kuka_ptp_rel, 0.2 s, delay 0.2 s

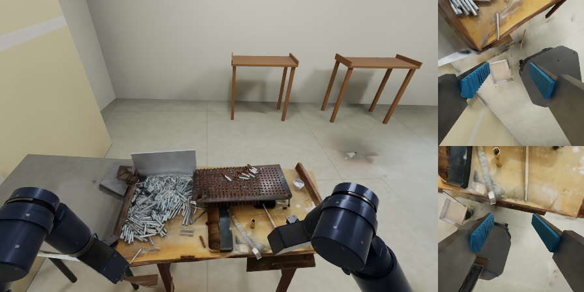R joints 134 -109 48 102 12 -131 -141, 452 -189 110, 28 8 -96, 26 -97 0, 56. L joints -119 -84 147 -135 -34 135 -55, 396 271 101, 12 -6 -99, -44 -90 0, 56. Torso joints 529. Base. Head 0 36. Camera 149 1 664, 81 0 -58, 0 -100 0

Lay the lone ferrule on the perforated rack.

R: GRIP(54.8)
L: GRIP(55.0)
SET_base({forward 9.4, left -1.2, turn_left 0.00})
